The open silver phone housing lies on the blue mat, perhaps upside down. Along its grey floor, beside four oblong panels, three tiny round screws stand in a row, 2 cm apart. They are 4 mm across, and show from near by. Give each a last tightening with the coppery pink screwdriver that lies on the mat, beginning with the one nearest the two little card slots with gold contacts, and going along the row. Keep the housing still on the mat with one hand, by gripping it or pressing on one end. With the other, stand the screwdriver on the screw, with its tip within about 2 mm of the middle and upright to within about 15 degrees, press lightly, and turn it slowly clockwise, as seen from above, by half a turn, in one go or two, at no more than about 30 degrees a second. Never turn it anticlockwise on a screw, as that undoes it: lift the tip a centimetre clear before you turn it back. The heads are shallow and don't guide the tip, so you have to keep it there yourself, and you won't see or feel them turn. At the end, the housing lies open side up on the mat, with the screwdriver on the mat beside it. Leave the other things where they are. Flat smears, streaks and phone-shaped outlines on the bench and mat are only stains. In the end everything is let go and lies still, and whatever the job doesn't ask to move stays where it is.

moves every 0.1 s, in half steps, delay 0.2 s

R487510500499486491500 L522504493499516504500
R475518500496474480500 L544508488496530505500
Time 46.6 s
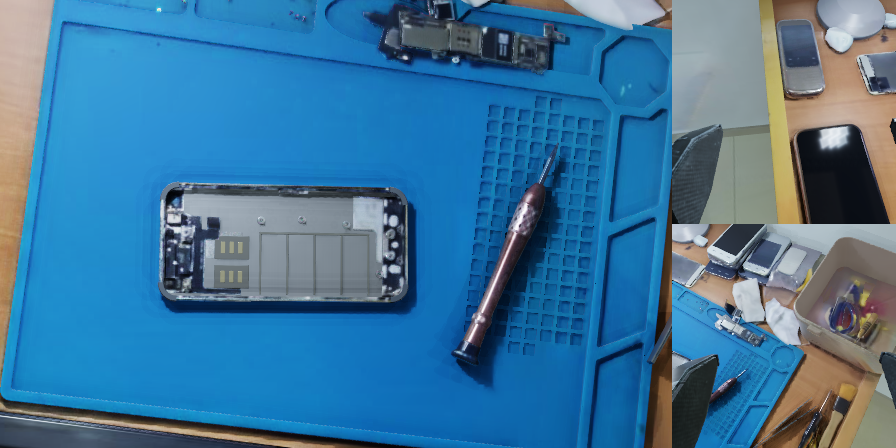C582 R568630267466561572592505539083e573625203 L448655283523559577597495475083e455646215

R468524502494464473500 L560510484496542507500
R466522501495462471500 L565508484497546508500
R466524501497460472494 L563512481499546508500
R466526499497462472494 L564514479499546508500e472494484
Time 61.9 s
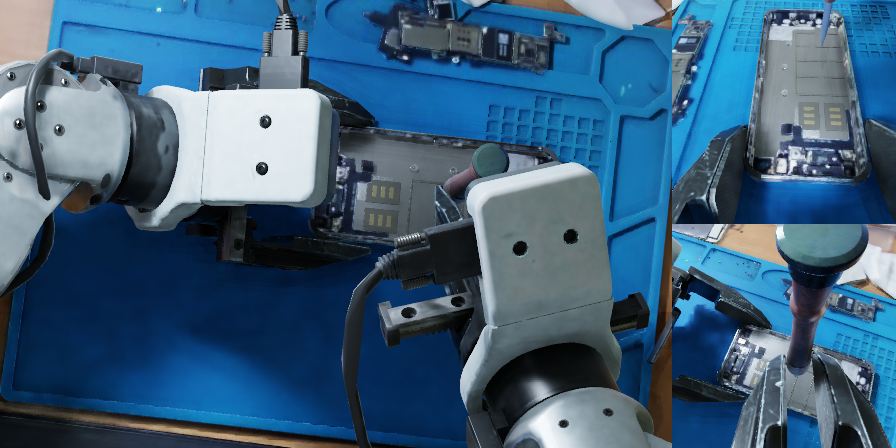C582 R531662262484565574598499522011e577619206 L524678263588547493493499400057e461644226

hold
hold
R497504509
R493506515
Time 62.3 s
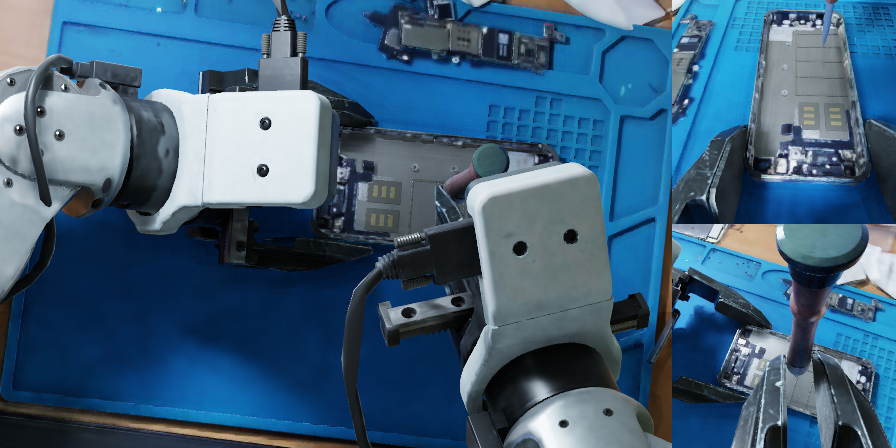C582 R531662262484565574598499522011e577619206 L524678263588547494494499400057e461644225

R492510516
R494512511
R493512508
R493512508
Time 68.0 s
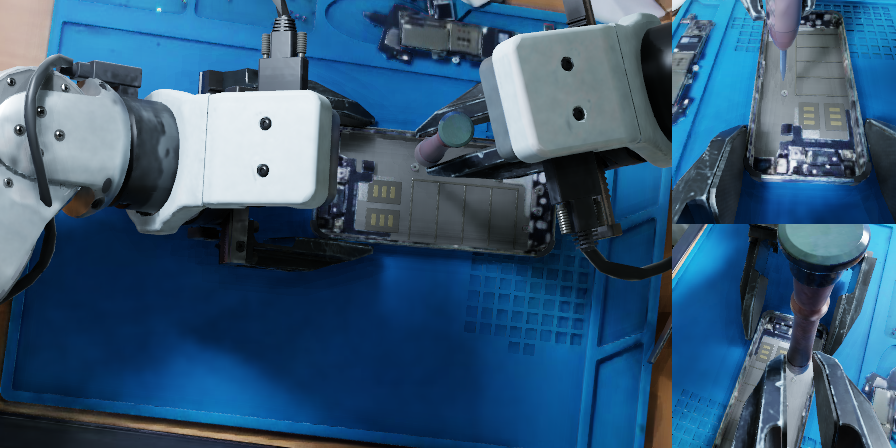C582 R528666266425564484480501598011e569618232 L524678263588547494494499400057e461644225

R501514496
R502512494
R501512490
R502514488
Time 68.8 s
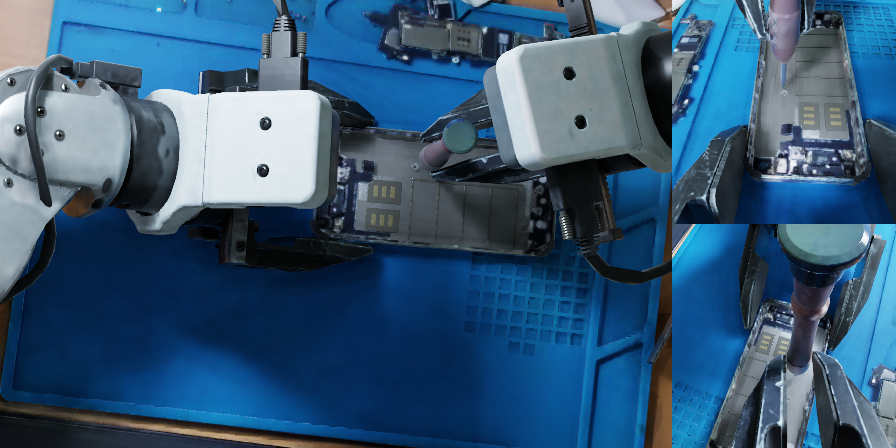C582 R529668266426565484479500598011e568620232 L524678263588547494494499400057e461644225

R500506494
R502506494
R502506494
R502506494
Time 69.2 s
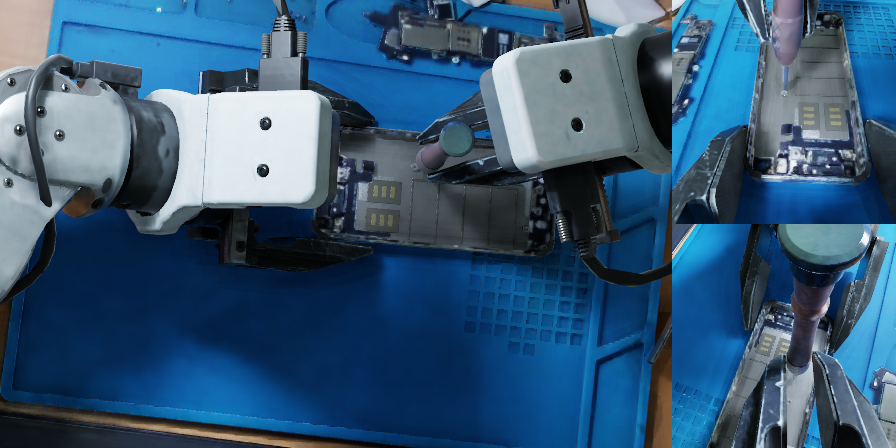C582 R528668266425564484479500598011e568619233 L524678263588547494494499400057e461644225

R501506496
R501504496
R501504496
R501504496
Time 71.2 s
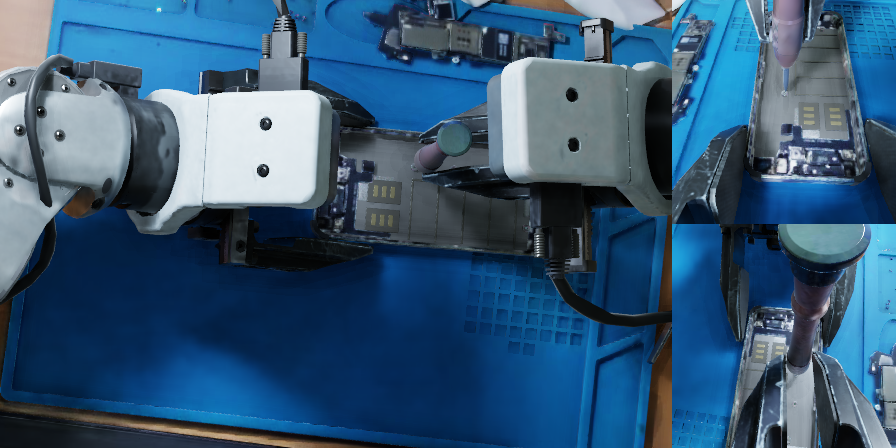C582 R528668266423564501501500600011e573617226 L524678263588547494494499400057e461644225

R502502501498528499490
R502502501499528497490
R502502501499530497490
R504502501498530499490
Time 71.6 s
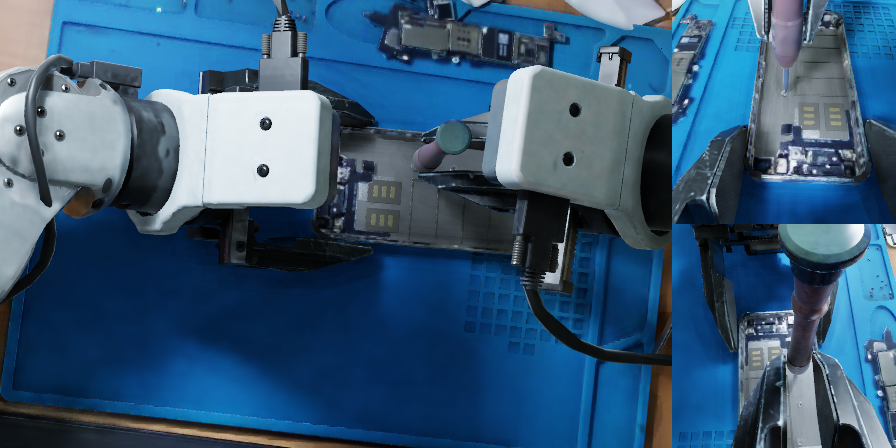C582 R528668266425564516520500598011e576615222 L524678263588547494494499400057e461644225

R504502501498530499490
R504502501498528499490
R504502501499528497490
R504502501499530497490
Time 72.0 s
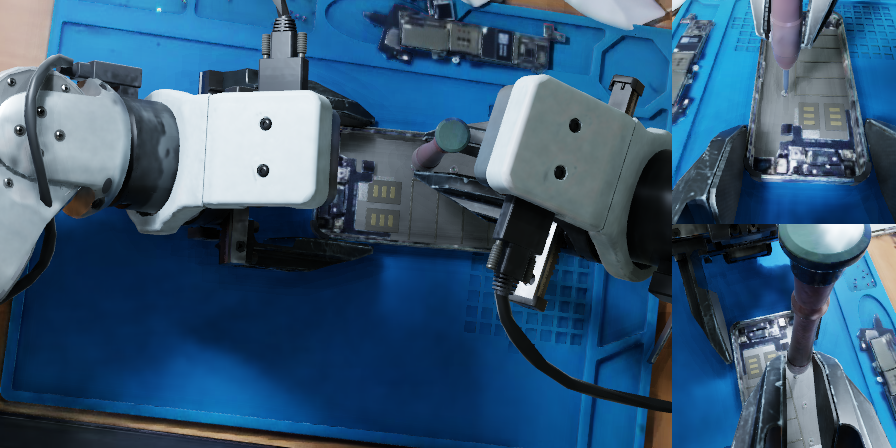C582 R528668266428564527535500594011e578614219 L524678263588547494494499400057e461644225

R504502501499530497490e504504476
R504502499498530499490e502506475
R504502501498528499490
R504502501499528497490
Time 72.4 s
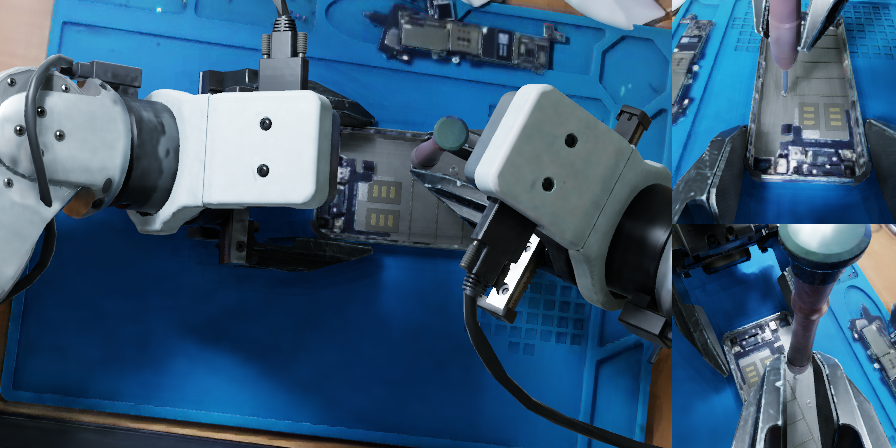C582 R528668266435564541552500585011e578613215 L524678263588547494494499400057e461644225

R504502499499528497490
R503502499498530499490
R503502499498528499490
R503502499498528499490
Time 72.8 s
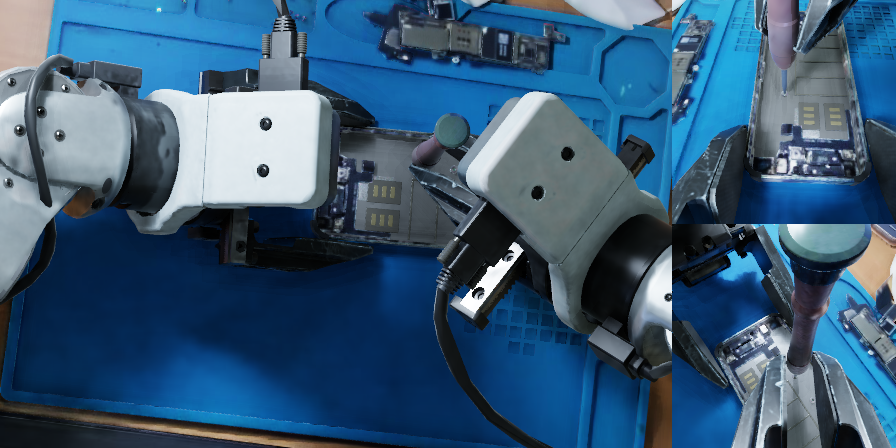C582 R528668267441564550564499577011e579614213 L524678263588547494494499400057e461644225

R503502499498528499490
R503502497498528499490
R501502496498528499490
R501502496498528499490
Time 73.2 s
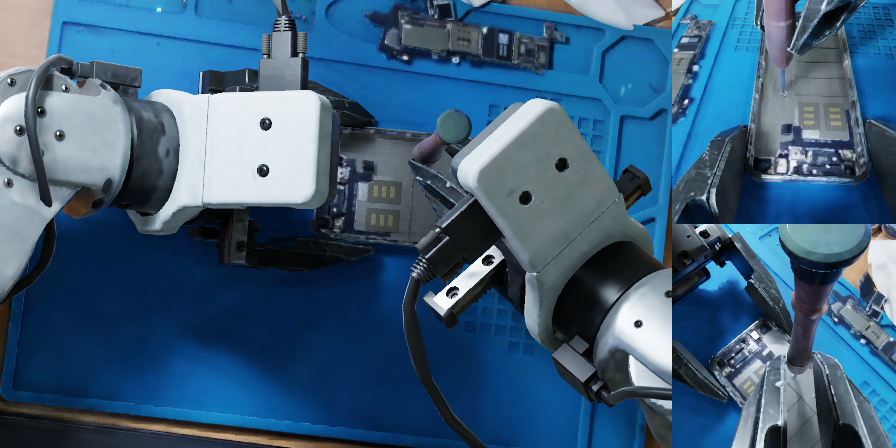C582 R528668267451564559576499565011e578616210 L524678263588547494494499400057e461644225

R501502496498528499490
R502502494498528499490
R502502494496528499490
R502502494496528499490
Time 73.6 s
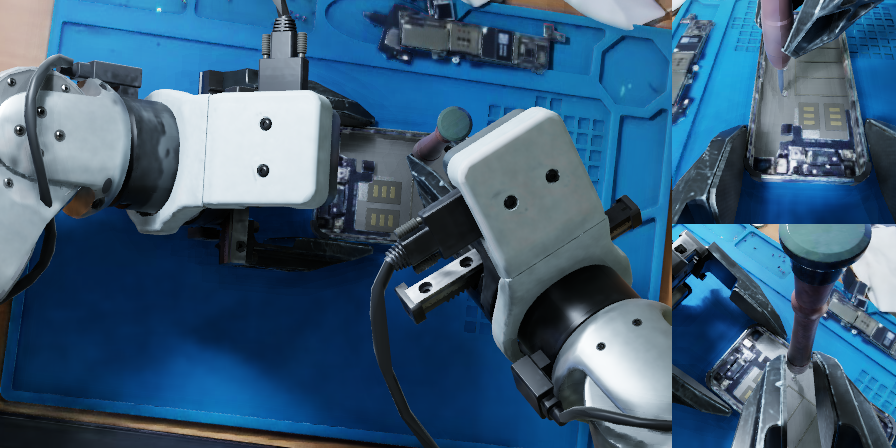C582 R528668267462564567586499550011e577619209 L524678263588547494494499400057e461644225

R502502494498528499490e481532481
R502502494498526499490e478532478
R502502494499526497490
R502502494499526497490
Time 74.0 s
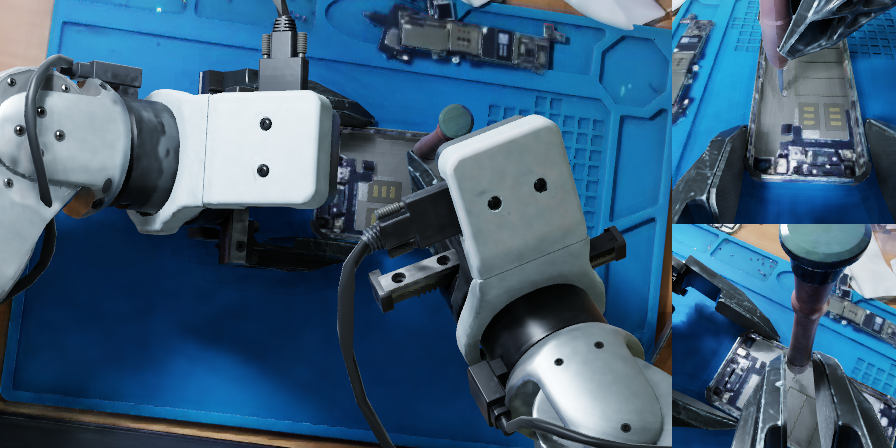C582 R528668267474564572594500534011e574623207 L524678263588547494494499400057e461644225

R503502492498526499490
R503502492498526499490
R501502492498526499490
R499502491498526499490
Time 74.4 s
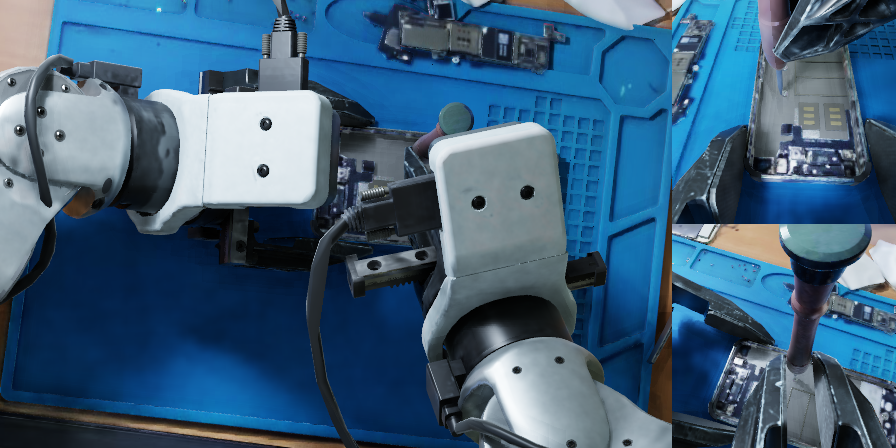C582 R529668268486564576598499518011e570629205 L524678263588547494494499400057e461644225

R499502491498526499490
R498502493498516499490
R498502493498506499490
R498502493
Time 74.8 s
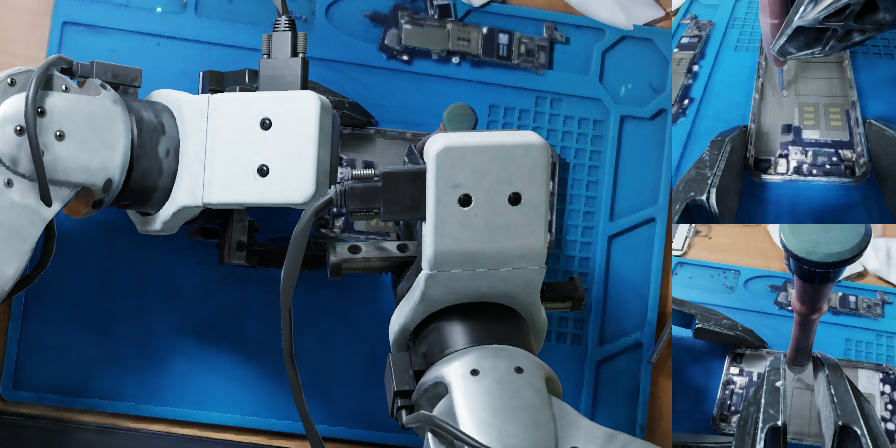C582 R529668267500564577600499501011e566633204 L524678263588547494494499400057e461644225

R498502493
R497502495
R497502495
R497502495
R497502495
R497500497
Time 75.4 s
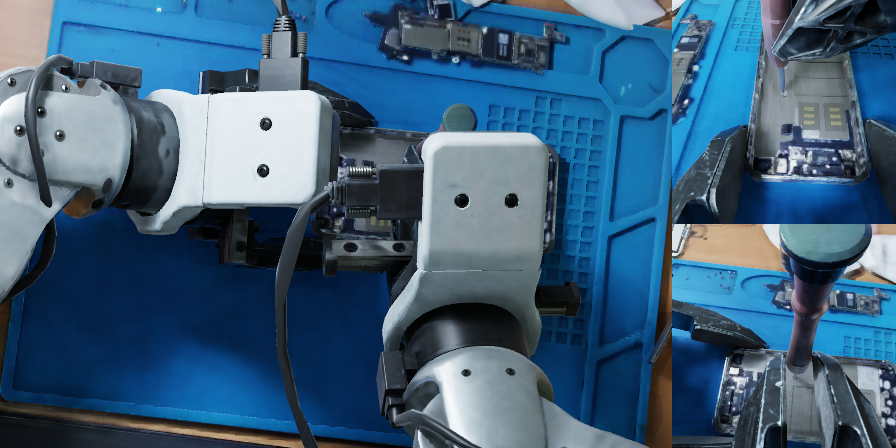C582 R529668267501564576600499500011e565633204 L524678263588547494494499400057e461644225

hold
hold
R499494502
R503486505
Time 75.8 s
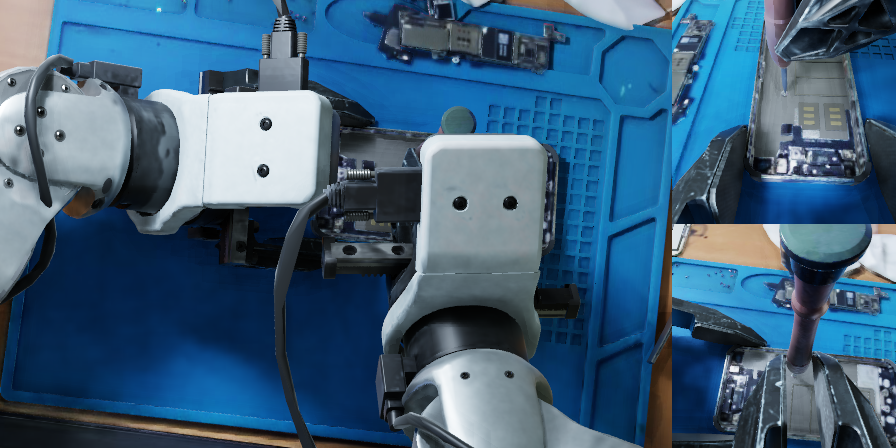C582 R529668267501565576600498500011e565633204 L524678263588547494494499400057e461644225

R501476504
R502464507
R500466513505486504490
R499474515507470504490
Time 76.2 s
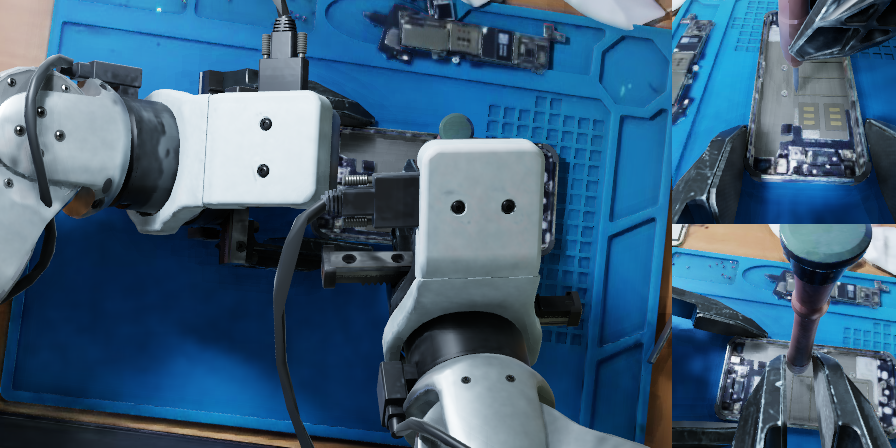C582 R529667266501567574600497502011e566632204 L524678263588547494494499400057e461644225

R499482515507462504490
R496484513507460504490
R496484513507460504490
R499484516508460503490
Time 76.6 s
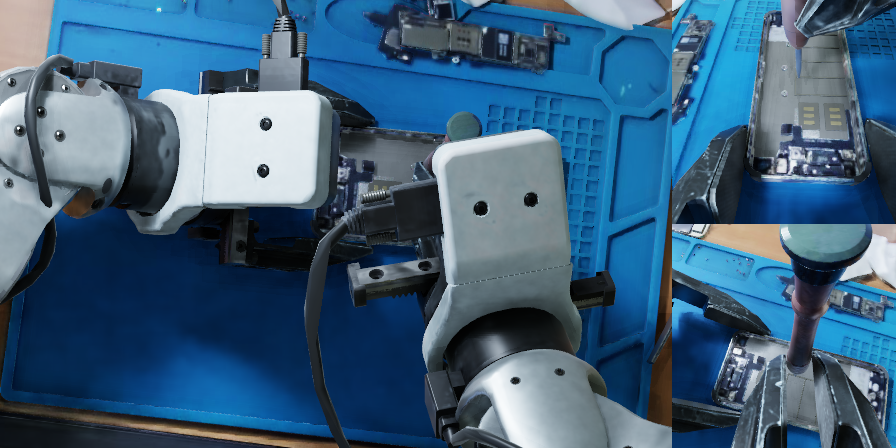C582 R529666265487568572598498520011e571627205 L524678263588547494494499400057e461644225

R500482519507458504490
R500482519509458503490
R499480521509458503490
R499480523511458504490
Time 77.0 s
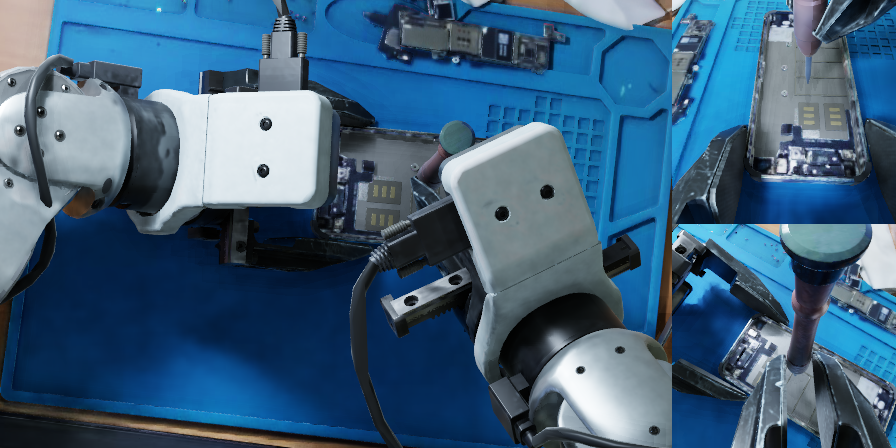C582 R529667264467569565589501545011e576620207 L524678263588547494494499400057e461644225

R499480521509458503490
R499482521510458501490
R500482519510456501490
R501484517510456501490
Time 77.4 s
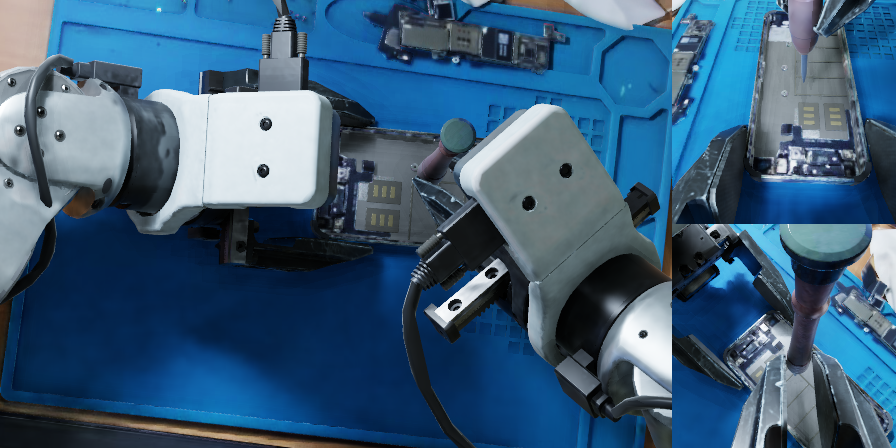C582 R528666265450568554574502567011e579615209 L524678263588547494494499400057e461644225

R502486518508456501490
R502484518508456501490
R505486516508456501490e494508523
R503486516508456501490e492512523
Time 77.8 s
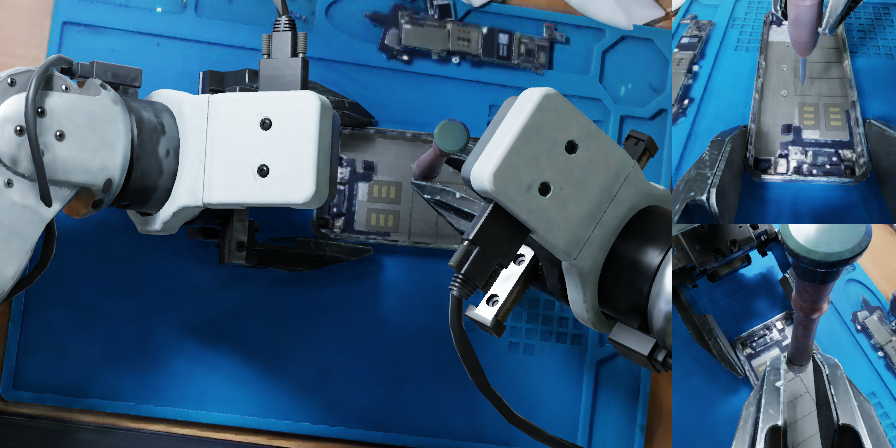C582 R528666265435567536551503586011e579614213 L524678263588547494494499400057e461644225

R504484518510456501490
R505480523513458500490
R505484516510456501490
R504486514508456501490
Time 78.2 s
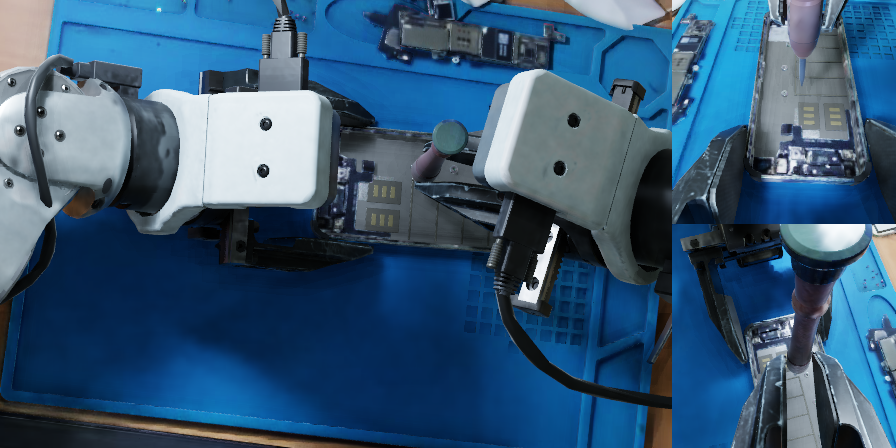C582 R528666265427566519529504596011e577616218 L524678263588547494494499400057e461644225

R505486516508456501490
R506486515508456501490
R506488515508456501490
R508488513508458501490
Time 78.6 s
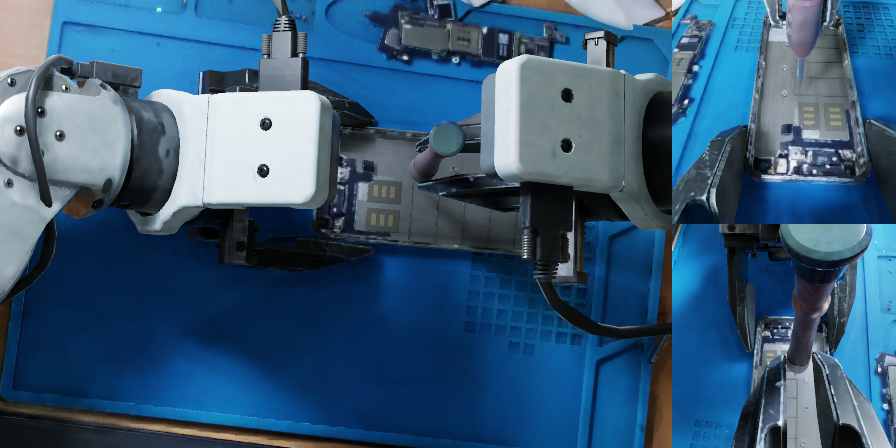C582 R527666265424565498501504600011e574618224 L524678263588547494494499400057e461644225

R508488515508474501490
R508486515508488501490
R505484516508496503490
R500482519509498503490
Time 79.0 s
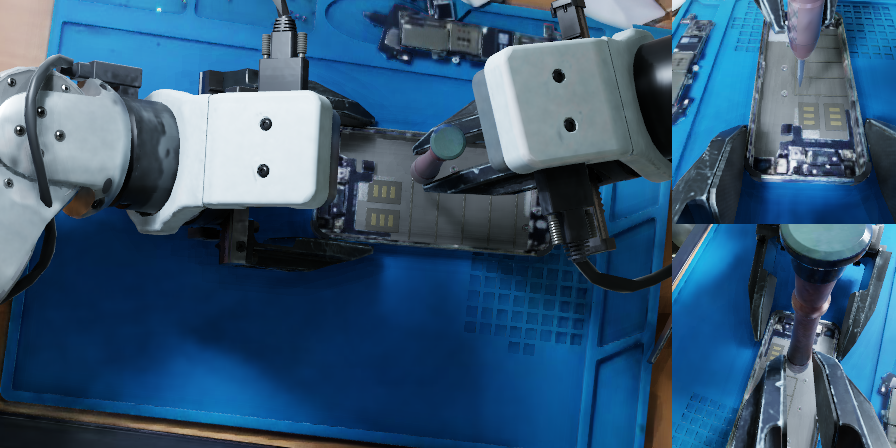C582 R528667264426565482480505598011e570620230 L524678263588547494494499400057e461644225

R499482521509500503490
R499482521509500503490
R500484519508502503490
R500488513506502502490
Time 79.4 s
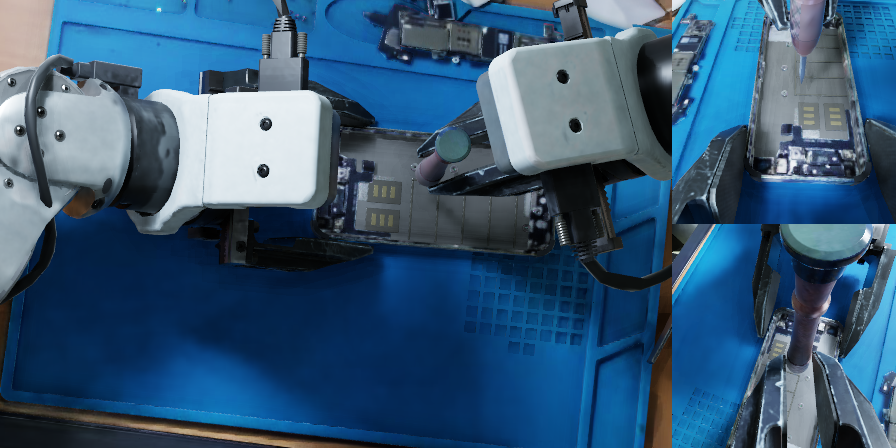C582 R528666264426565481479504598011e569620231 L524678263588547494494499400057e461644225

R500494506
R499496504
hold
hold
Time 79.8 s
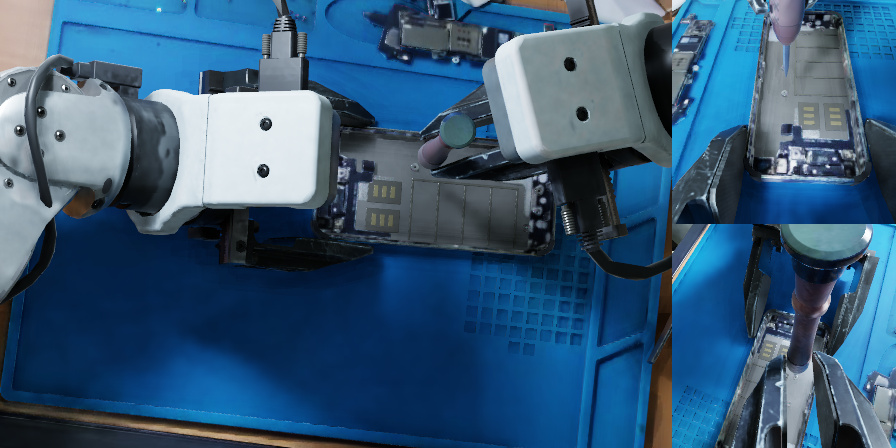C582 R528665266426565483479501598011e569620231 L524678263588547494494499400057e461644225

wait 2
R500508500
R500514500
R500514500
R501516498
R499518496
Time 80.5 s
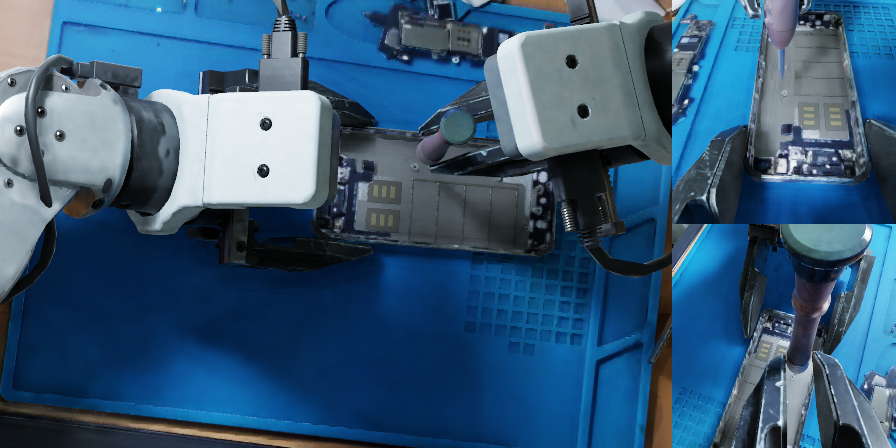C582 R528665266425564484480501598011e569620231 L524678263588547494494499400057e461644225

R499514496
R503514492
R504516489
R501514490e503492503
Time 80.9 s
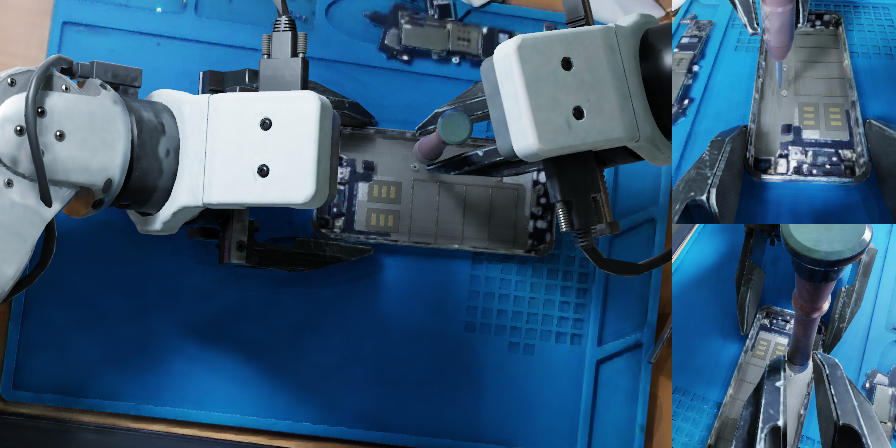C582 R528667267425564484480500598011e568621232 L524678263588547494494499400057e461644225

R501512490e503492503
R501506492
R500504494
R502504494
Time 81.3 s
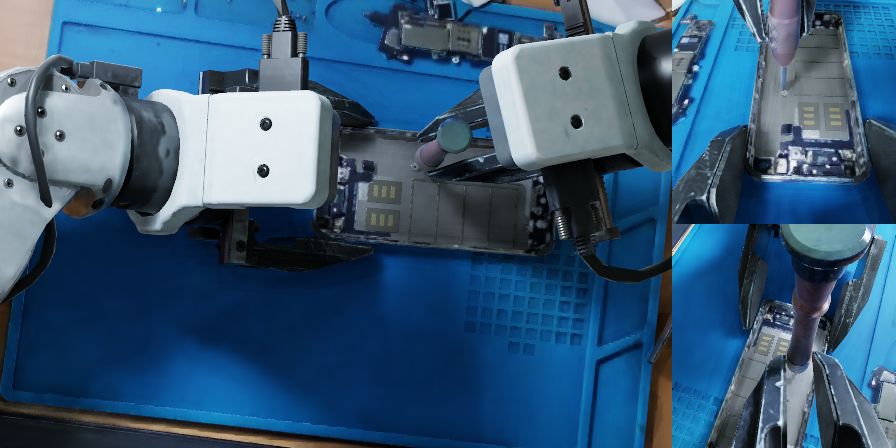C582 R528668266425565484479500598011e568620232 L524678263588547494494499400057e461644225

R501504496
R501504496
R501504496
R501504496
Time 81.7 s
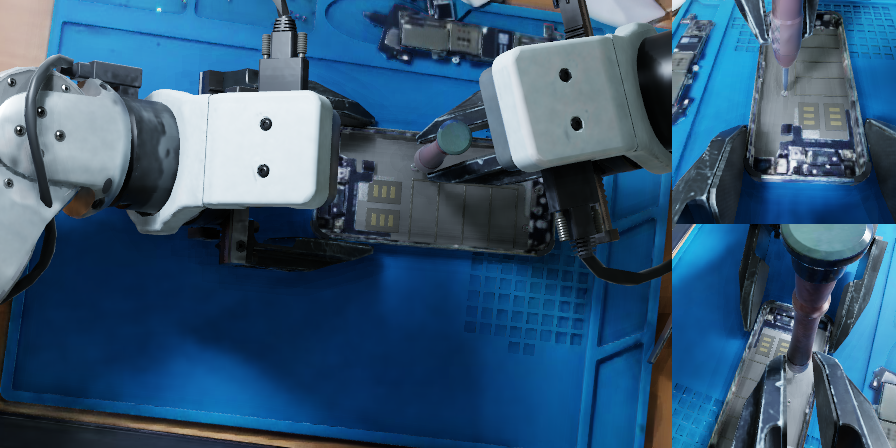C582 R528668266425564484479500598011e568620232 L524678263588547494494499400057e461644225

R501504498
R501504498
R501504496
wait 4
R501502498498510499490
R502502501498520499490
R502502501498526499490
R501502503500528500490
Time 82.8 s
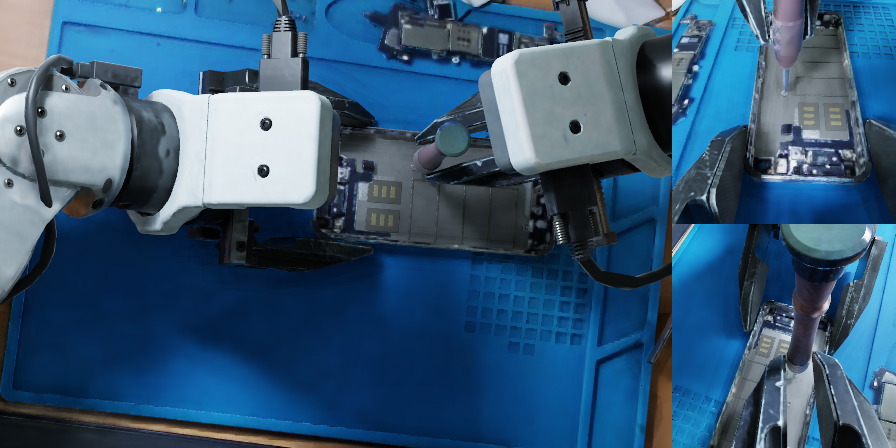C582 R528668266424564487483500599011e569620231 L524679263588547494494499400057e461644225

R501500503500528500490
R501500503498528499490
R501502503498530499490
R503502503498530499490
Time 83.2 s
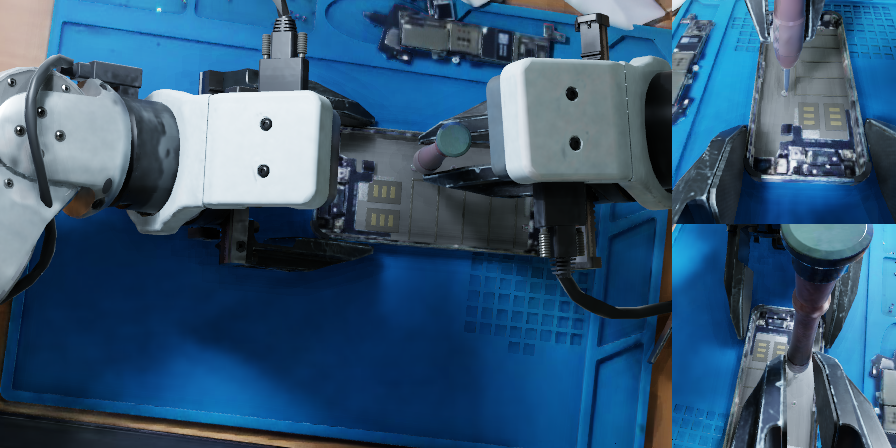C582 R528668266423564500499499600011e573618226 L524679263588547494494499400057e461644225

R503502503498530499490
R503502503498530499490
R503502503498530499490
R503502503499530497490
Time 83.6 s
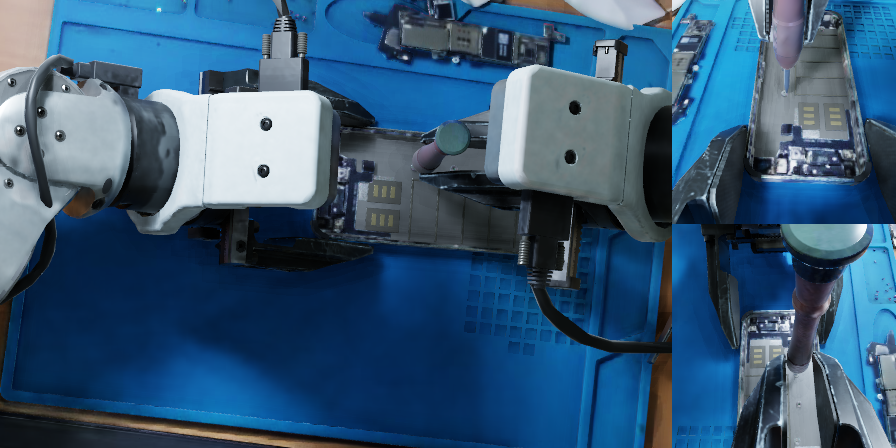C582 R528668266424564513516500599011e575616222 L524679263588547494494499400057e461644225

R503502503499530497490
R503502503498530499490
R506502502498530499490
R506502502498530499490
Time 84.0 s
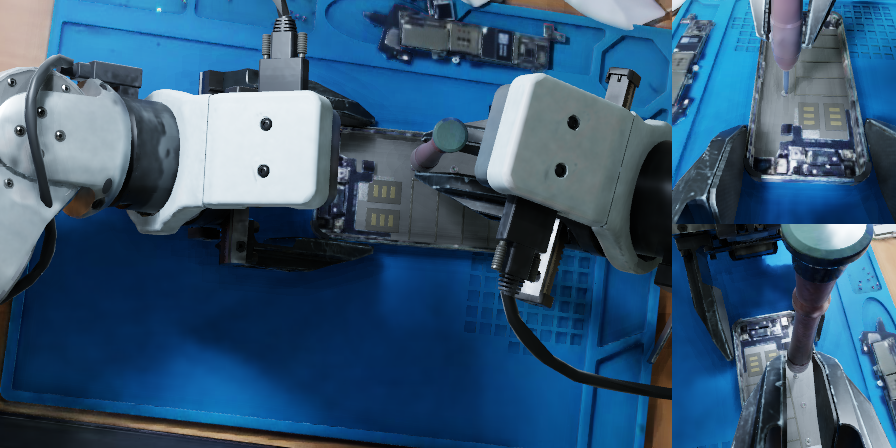C582 R528668266427564524530499595011e577615218 L524679263588547494494499400057e461644225

R506502502499530497490
R506502502499530497490
R506502502499530497490
R506502502498530499490
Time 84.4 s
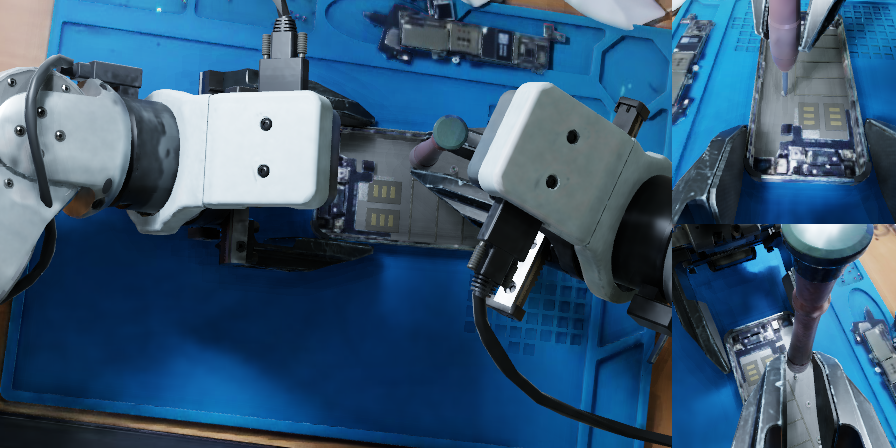C582 R528668266432564536546499589011e578615215 L524678263588547494494499400057e461644225

R506502502498528499490e499510477
R506502500498528499490e498512476
R506500502499528497490
R506502500497528497490
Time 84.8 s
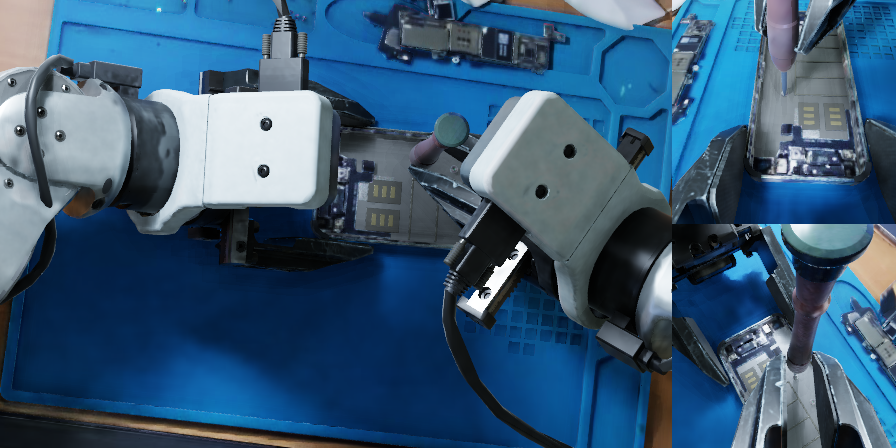C582 R528668267439563547561500579011e578615212 L524678263588547494494499400057e461644225

R504502499499530497490
R504502499498530499490
R504502499498530499490
R504502499496528499490
